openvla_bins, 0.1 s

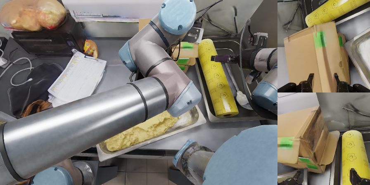R 365 -153 659, -33 -24 91, 94 -6 32, 87. L 127 -208 603, 15 -15 98, -17 97 17, 40. Camera 769, -3 -44 -90

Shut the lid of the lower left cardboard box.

128 128 128 128 128 128 255 128 129 128 128 128 128 116
